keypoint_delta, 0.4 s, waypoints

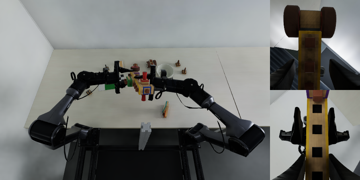R 9 568 359, -93 21 29, -3 76 -65, 31. L -28 610 417, 90 29 31, 2 -76 65, 51. Camera 934, 0 88 48, 100 0 0

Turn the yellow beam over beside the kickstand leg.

R508473502502507492501461535 L465511492496528498483526497
